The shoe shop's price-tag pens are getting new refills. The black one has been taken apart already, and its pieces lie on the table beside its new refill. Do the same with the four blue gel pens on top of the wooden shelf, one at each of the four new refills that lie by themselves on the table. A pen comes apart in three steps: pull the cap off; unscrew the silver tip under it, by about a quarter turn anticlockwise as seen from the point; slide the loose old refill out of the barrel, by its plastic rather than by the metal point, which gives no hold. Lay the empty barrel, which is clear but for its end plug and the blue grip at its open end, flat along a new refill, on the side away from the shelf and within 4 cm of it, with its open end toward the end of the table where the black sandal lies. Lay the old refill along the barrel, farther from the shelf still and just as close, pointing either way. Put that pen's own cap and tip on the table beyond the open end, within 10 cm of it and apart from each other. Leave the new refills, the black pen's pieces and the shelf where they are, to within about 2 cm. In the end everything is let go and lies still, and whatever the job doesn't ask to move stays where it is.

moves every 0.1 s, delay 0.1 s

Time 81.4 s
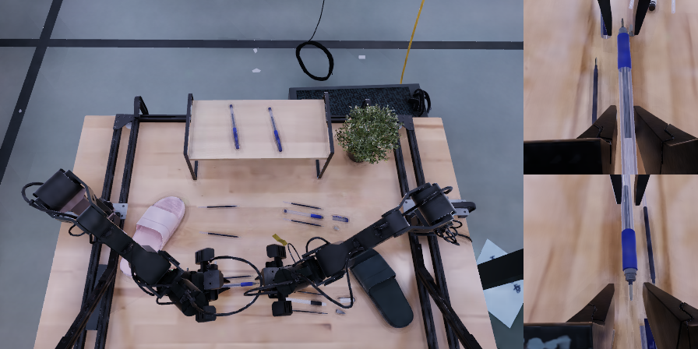C566 R496752282429571495492499600018 L477750281568573505508499400009

R500500501500500500482
R499500500500500500482
R500501500500500500491
hold
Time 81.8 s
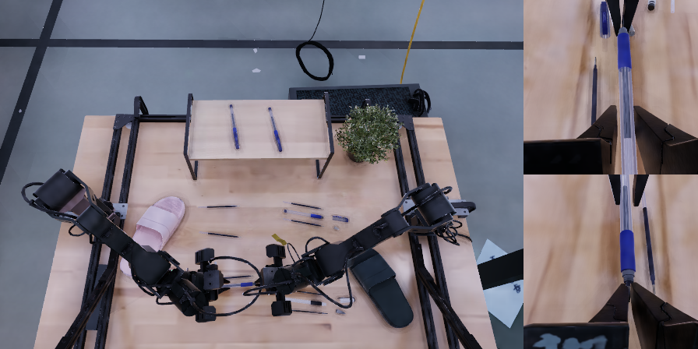C566 R495752282429571495492499600001 L477750281568573504508499400009

R502501501 L499500500
R503500500 L497500500
R509501501 L491501500
R513500501 L487500499
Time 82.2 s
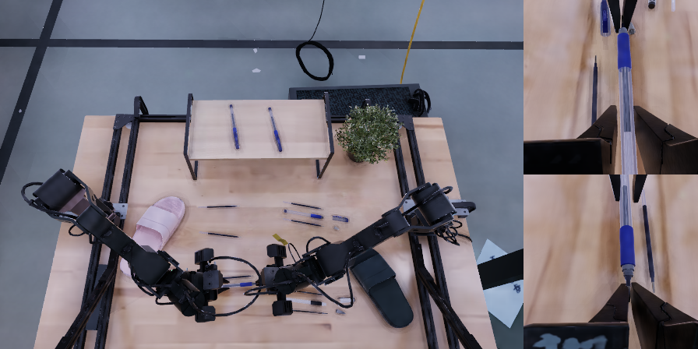C566 R497753282429571495492499600001 L476751281568573504508499400009

R511501501 L488500499
R510501501 L489500499
R513500501 L487500499
R515500502 L485500498
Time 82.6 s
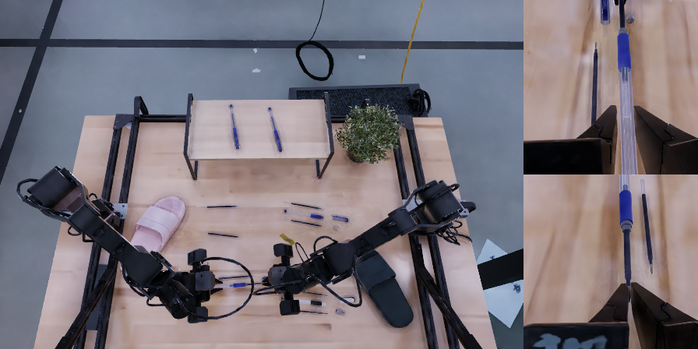C566 R501753283429571495492499600001 L471750281568573505508499400009

R510500502 L489500499
R510500502 L489500499
R512500501 L487501499
R515500501 L485501499
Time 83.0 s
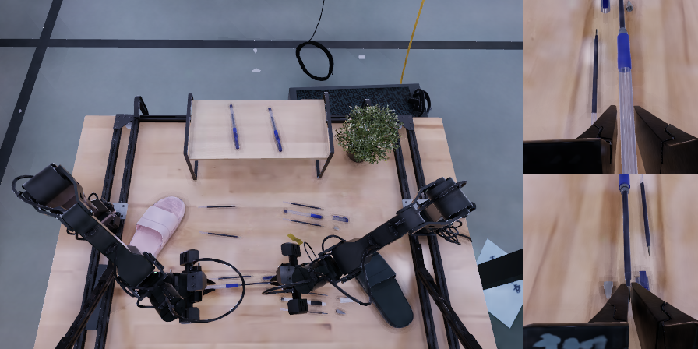C566 R506753283429571495492499600001 L467750280568573505508499400009

R510501501 L491500499
R506500501 L494500499
R505500501 L494499499
R504500498 L494500502
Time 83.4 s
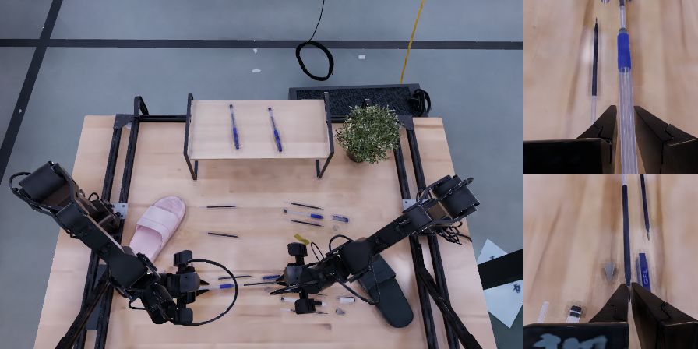C566 R510753283429571495492499600001 L463751280568573505508499400009

R503500495 L496500506
R500499493 L500500507
R497499494 L503500507
R491501494 L507501503
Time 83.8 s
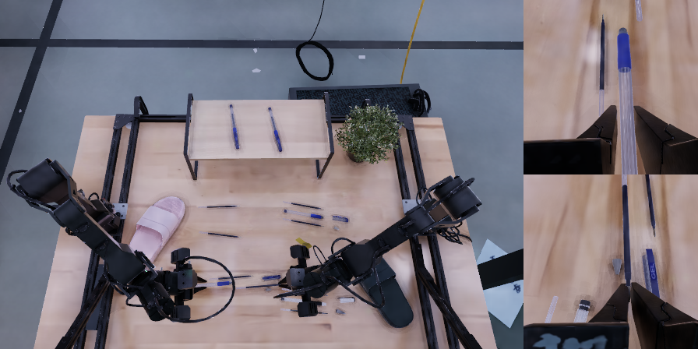C566 R511752281429570495492499600001 L462751282568573505508499400009

R487502495 L511503500
R489501496 L510503498
R488501497 L511503498
R487503495 L511503498
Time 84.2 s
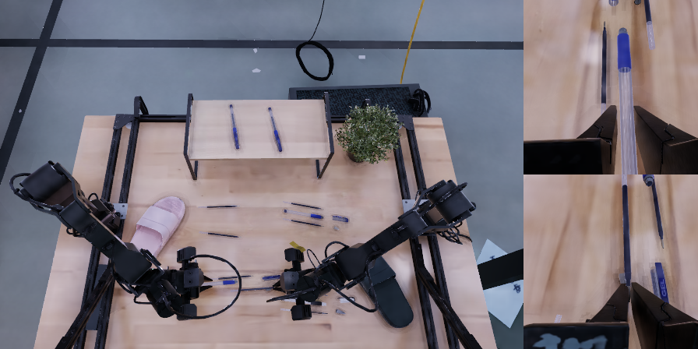C566 R507753280429570495492499600001 L466752282568573505508499400009

R489502496 L510503498
R489502496 L511502498
R487502495 L512504498500499500492
R488502497 L510502498
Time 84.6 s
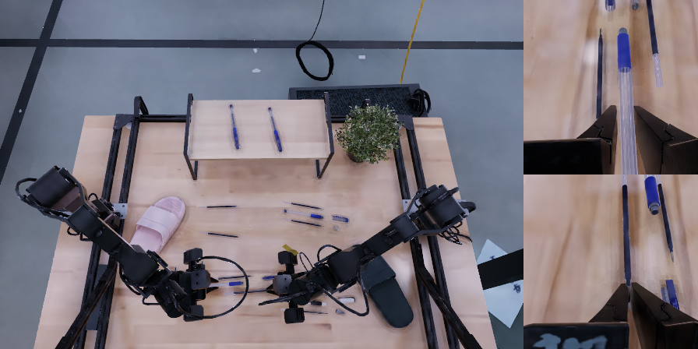C566 R503754278429570495492499600001 L469753282568573505508499400009

R489502497 L510504499
R487503497 L512505499
R489504497 L510504499
R491505497 L508506499
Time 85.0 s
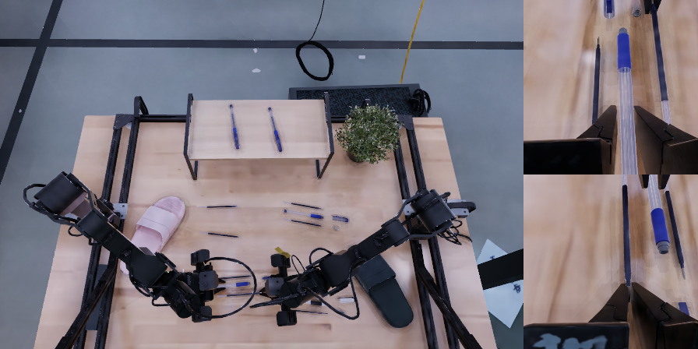C566 R498756277429571495492499600001 L474755282568573506509499400009

R491508498 L507509499
R492507498 L507508500
R495506499 L503506499
R498505500 L500506499
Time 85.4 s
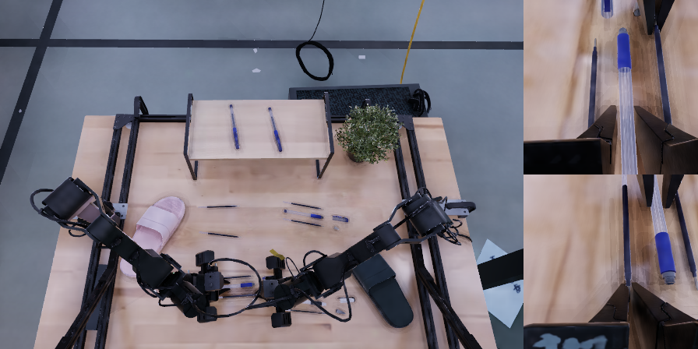C566 R496759276430571495492499600001 L477757281568573506509499400009

R499503500500499500514 L500504499500500500514
R500501500500499500513 L500502500500500501512
R500498500500499500510 L500497499500500500509
R501498501 L500495499
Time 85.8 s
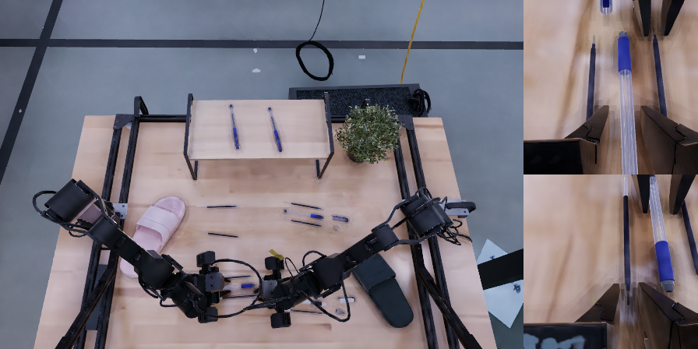C566 R495760275429570494491499600012 L477759281568573506509499400019

R502492501 L500492499
R503488501 L499490500
R504487500500500500514 L498489499500501500509
R506488501500500500514 L498489499500501500509
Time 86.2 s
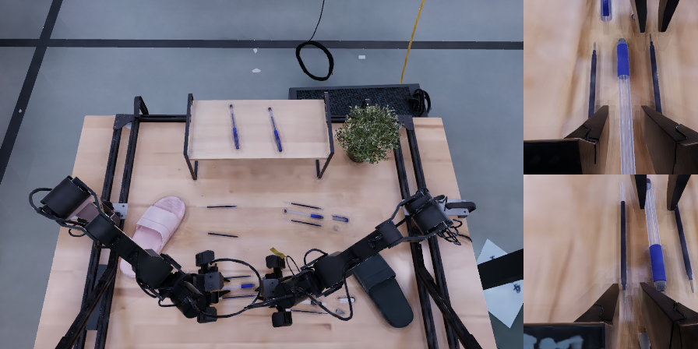C566 R496757276430571494491499600012 L477756281568573506509499400019

R507488501500500500509 L497489499500500500506
R507488501 L497489499
R504493500 L498494499
R502498500 L499498500
